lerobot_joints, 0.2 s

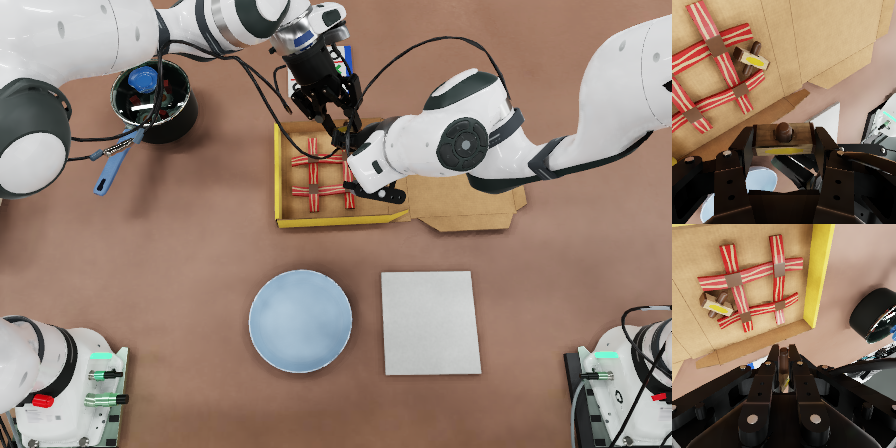R joints 19 18 30 -125 -87 169 -46, 384 6 174, 46 42 -79, -3 89 45, 12. L joints -34 32 -6 -95 -38 114 -3, 419 11 180, -45 -42 -78, -15 -83 54, 52. Camera -108 16 1032, 36 1 -93, 0 -100 -1
{"right_j1.pos": 19.5, "right_j2.pos": 17.8, "right_j3.pos": 30.0, "right_j4.pos": -125.3, "right_j5.pos": -86.7, "right_j6.pos": 169.5, "right_j7.pos": -46.5, "right_grip.pos": 13, "left_j1.pos": -34.0, "left_j2.pos": 31.6, "left_j3.pos": -6.4, "left_j4.pos": -95.0, "left_j5.pos": -38.3, "left_j6.pos": 114.3, "left_j7.pos": -2.9, "left_grip.pos": 59}

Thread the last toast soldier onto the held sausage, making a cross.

{"right_j1.pos": 19.2, "right_j2.pos": 18.6, "right_j3.pos": 29.1, "right_j4.pos": -123.4, "right_j5.pos": -87.3, "right_j6.pos": 168.6, "right_j7.pos": -46.9, "right_grip.pos": 0, "left_j1.pos": -34.5, "left_j2.pos": 31.5, "left_j3.pos": -6.7, "left_j4.pos": -95.5, "left_j5.pos": -37.9, "left_j6.pos": 113.1, "left_j7.pos": -3.6, "left_grip.pos": 13}
